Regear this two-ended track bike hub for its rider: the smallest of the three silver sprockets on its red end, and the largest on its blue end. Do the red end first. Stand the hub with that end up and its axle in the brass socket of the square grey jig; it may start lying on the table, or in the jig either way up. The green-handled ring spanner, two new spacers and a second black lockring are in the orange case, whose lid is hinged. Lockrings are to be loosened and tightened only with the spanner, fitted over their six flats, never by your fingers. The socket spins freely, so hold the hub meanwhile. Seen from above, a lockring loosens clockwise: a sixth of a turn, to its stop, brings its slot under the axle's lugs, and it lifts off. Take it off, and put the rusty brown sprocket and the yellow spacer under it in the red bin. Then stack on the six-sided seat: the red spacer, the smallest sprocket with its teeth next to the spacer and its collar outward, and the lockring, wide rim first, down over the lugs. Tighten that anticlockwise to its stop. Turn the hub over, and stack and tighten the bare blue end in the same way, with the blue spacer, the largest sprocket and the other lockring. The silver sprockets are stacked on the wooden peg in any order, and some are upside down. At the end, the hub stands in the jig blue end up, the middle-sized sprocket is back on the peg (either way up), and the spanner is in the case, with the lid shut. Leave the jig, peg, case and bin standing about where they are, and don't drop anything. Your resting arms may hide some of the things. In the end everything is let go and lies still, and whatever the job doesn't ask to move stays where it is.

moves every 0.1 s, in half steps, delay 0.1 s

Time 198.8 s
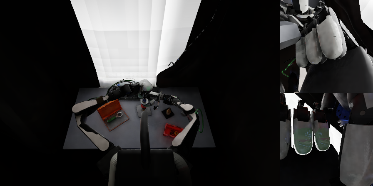C556 R508759395426479436565500424022 L508727396525593474573500568028

L502508496504476505490
L500510497505482506490
L500512497505488506490
L500512497503492503490
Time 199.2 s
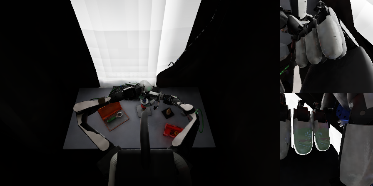C556 R508759395426479436565500424022 L508729396527594479563500578028

L500512497
L502510499
L503508500
L501510502
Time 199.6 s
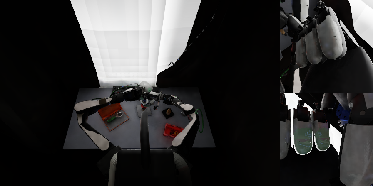C556 R508759395426479437565499424022 L508731396526594480561500579028

L500512500
L500518500
L500522500
L498518501
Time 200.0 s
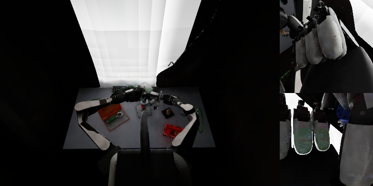C556 R508759395425479437565499424022 L508734396526594480561500579028

L499516498
L500514500
L500516500
L500512500
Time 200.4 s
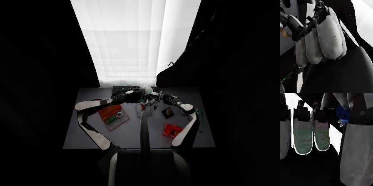C556 R508759395425479437565499424022 L508737396525595480561500579028

L500510500499504498490
L500510500499506498490
L500510497497510497490
L497510497497512500490
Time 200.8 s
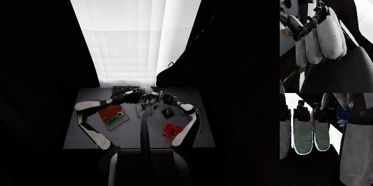C556 R508759395425480437565499424022 L508738396525595480565499576028

L497508497496512498490
L497508497496512498490
L497508497496512498490
L497506497496512498490
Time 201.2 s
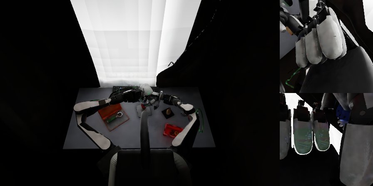C556 R508759395425480437565499424022 L508739396522595478573499569028

L500502497496512498490
L500502497495508497490
L502502496495500497490
L500504497497494497490
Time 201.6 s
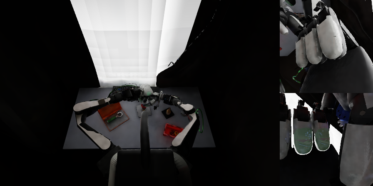C556 R508759395425480437565500424022 L508739396520595475578500563028

hold
L499502498500496500490
hold
hold
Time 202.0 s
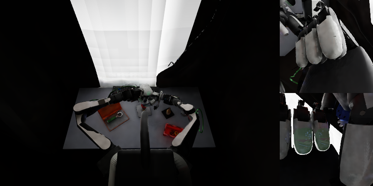C556 R508759395425480437565499424022 L508740396522594475576499565028

hold
hold
L502500499500500500507
hold
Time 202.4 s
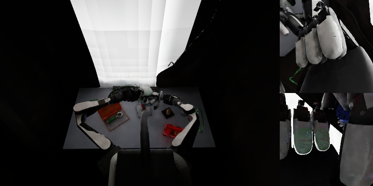C556 R508759395425480437565499424022 L508740396522594475576499565028

hold
hold
hold
L500500500500500500514
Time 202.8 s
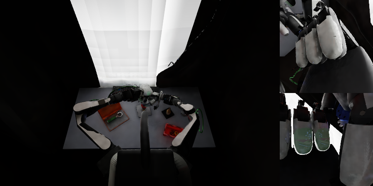C556 R508759395425480437565499424022 L508740396522594475576499565028

L500500500500500500508
L500498500500500500512
L500498500500500500512
L500488500500500500513
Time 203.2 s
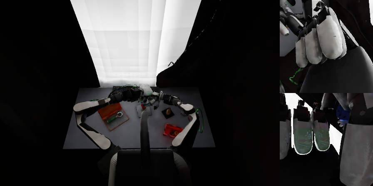C556 R508759395425480437565499424022 L508740396522594475576499565031

L498476501500500500510
L500456503500500500508
L498442501500500497506
L483444499498496491500
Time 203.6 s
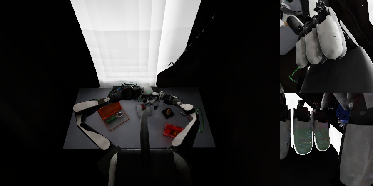C556 R508759395425480437565499424022 L508735395521594475576500565037

L465454496496494485500
L437482493493490482500
L421504493492486478500
L426512497492486481500
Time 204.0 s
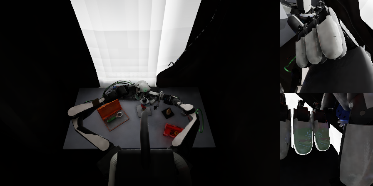C556 R508759395425480437565499424022 L502728394531591473574494567038

L425524498493484485500
L426532497493482485500
L431534493494484487500
L428538495494480490500
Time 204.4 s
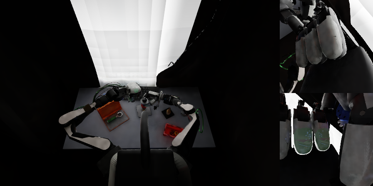C556 R508759395425480437565499424022 L490733393542586472568490573038

L428540495492476491500
L432540494495478494500
L434542493496476495496
L435546492496472495500
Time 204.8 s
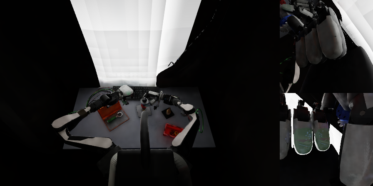C556 R508759395425480437565499424022 L478740391551582475557490582038

L444540493497474500500
L449538486492466496500
L447542484492462496500
L443548483491460502500
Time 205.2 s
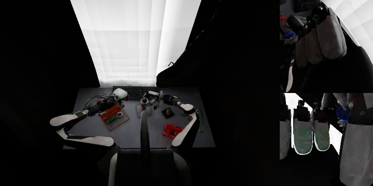C556 R508759395425480437565499424022 L468748390556581483541490591038

L445550481494462505500
L455546481494460502500
L456544479494462505500
L459542480495462507500
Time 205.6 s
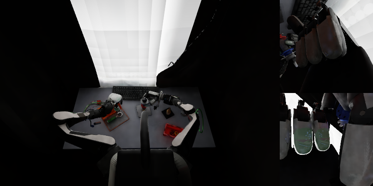C556 R508759395425480437565499424022 L457756387557582495516495599038

L465542477495464507500
L468542475494464508500
L468542475494462508500
L470540473495462507500
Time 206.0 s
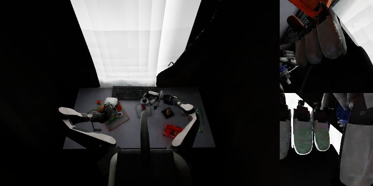C556 R508759395425480437565499424022 L449764383552585507491498600038

L471540472495462507500
L473538471494462508500
L474538469494462508500
L477534470495464510500
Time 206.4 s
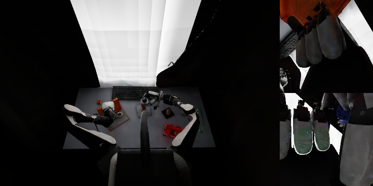C556 R508759395425480437565499424022 L443770379544588517465500594038

L481530471495470510500
L489520481497480505500
L492518488497486503500
L491518492498488504500
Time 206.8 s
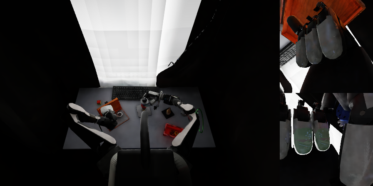C556 R508759395425480437565499424022 L440775374537590522449500586038

L492518494498490504500
L496518493498492501500
L496514495
L495514497500496503500
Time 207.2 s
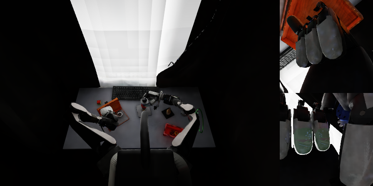C556 R508759395425480437565499424022 L439778372535591523444500583038

L494516500
L500516500
L500510500
L500504500
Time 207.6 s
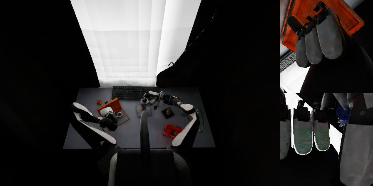C556 R508759395425480437565499424022 L438780372533591523443500582038

hold
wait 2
L496504501
L497506500
L497512500
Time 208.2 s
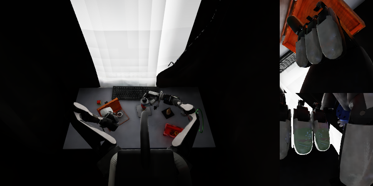C556 R508759395425480437565499424022 L438781372533591524442500582038

L497516500
L497514500
L499512498
L500514500
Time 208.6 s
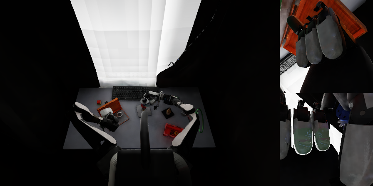C556 R508759395425480437565499424022 L437783372533591524442500582038

L500516500
L500512500
L500510500
L500510500
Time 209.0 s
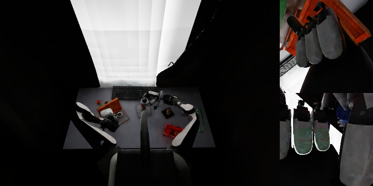C556 R508759395425480437565499424022 L437786372533591524442500582038

L500506500500500500471
L500502500500500500471
L500500503500500500481
L498500501500500500494
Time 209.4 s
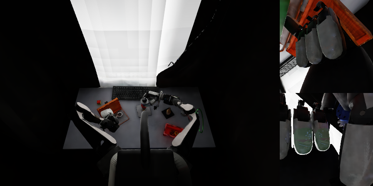C556 R508759395425480437565499424022 L438787372533591524442500582018

L498500501501500502494
L498500501501500502494
hold
hold
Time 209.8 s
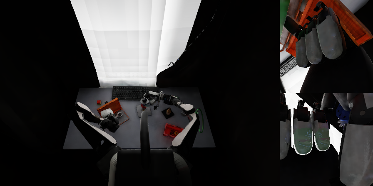C556 R508759395425480437565499424022 L437787372533591524442499582018

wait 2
R500500500500494500490 L500496500
R500500500500490500490 L500492500
R499502498503480500490 L502478499
R499502498503474500490 L503464500
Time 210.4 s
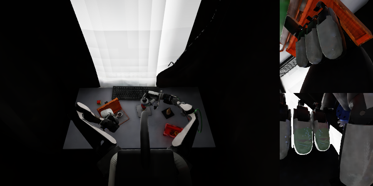C556 R508759395428479434568499426022 L438786372533592523443500582018

R499502498503476500490 L506452510502506499490
R497502497503482500490 L510446518502510499490
R496502495503490500490 L519452529502520496490
R497502497 L528458536502528493490
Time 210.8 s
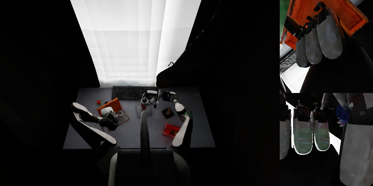C556 R508759395437479425576499436022 L439779373534592520447501585018

L534464540502534493490
L535464541503534495490
L535466541503534495490
L535468541503534495490
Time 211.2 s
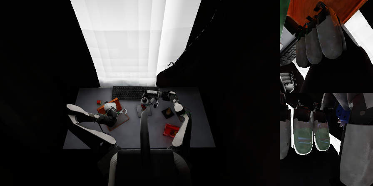C556 R508759395438479425577500436022 L447773379541590511468503595018

L532468541503534495490
L532466541503534495490
L531466539503536495490
L531466539503536495490
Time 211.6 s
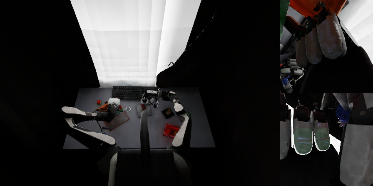C556 R508759395438480424577500436022 L454768386546589501492503600018

L529468541505534496490
L531468539503534495490
L532468538503534495490
L531466537502536496490
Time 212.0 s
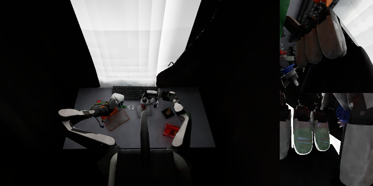C556 R508759395438480424577500436022 L460763392548587490517502599018

L533466535502536496490
L535466536503534495490
L536466533503534495490
L539468530502536496490
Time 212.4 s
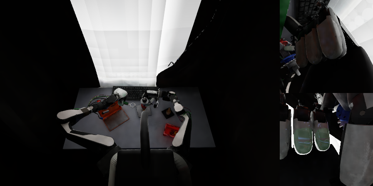C556 R508759395438480424577500436022 L466757398546587481539500592018

L538464533502538496490
L541462533500538494490
L541460533502540496490
L544458533502540496490
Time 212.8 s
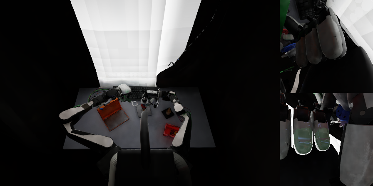C556 R508759395438480424577500436022 L472751404541586470561498579018

L547456531502540496490
L549456530502540496490
L550454528500542497490
L552454527502542499490
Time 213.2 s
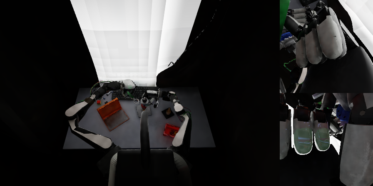C556 R508759395438480424577500436022 L479744409533586461580497560018

L555454524502540499490
L557454520502540499490
L558458519503540500490
L560460518501540502490
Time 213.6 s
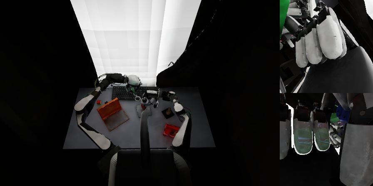C556 R508759395438480424577500436022 L487737414521587454593497537018

L564466514503540503490
L567470511504540502490
L572476507504538502490
L572482505504536505490
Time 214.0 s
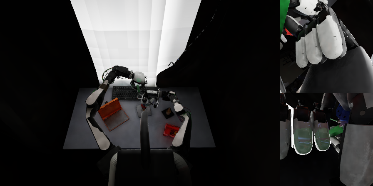C556 R508759395438480424577500436022 L497732417506588453599499512018

L552486500503524503490
L548492498503520500490
L543498498504520502490
L538502499504518502490
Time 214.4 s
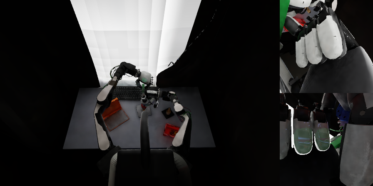C556 R508759395438480424577500436022 L506730417496589455600502495018

L531508497503514500490
L523512493500510500490
L516512494500506500490
L512512498
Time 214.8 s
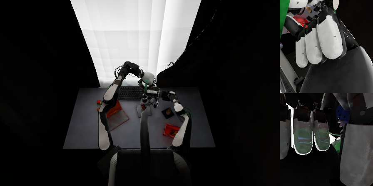C556 R508759395438480424577500436022 L511733417492590458599503486018

L507508499500504500490
L506508500
L506510498
L506508498
